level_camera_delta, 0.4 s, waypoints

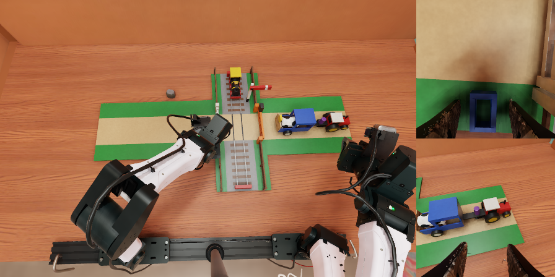R 386 612 207, 18 58 79, 97 0 -22, 37. L -19 772 247, -2 94 34, 100 -1 8, 51. Camera 795, 0 94 34, 100 0 0

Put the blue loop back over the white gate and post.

R500500500500500500499 L500501499500500500466
